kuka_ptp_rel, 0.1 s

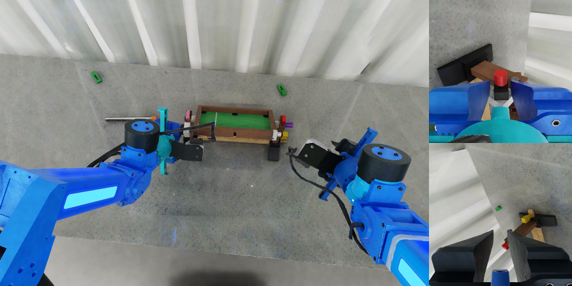R joints -1 81 30 12 -3 -69, 368 -254 186, 77 0 -64, -59 37 -71, 19. L joints -16 114 43 33 5 84, 433 104 113, 73 -30 -62, 63 -7 78, 27. Camera 138 -2 750, 38 2 -92, 4 -100 0

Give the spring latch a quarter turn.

R: GRIP(19.5)
L: PTP_REL {A1 0.61, A2 -2.29, A3 -1.63, A4 -0.58, A5 1.06, A6 0.51}
L: GRIP(25.8)
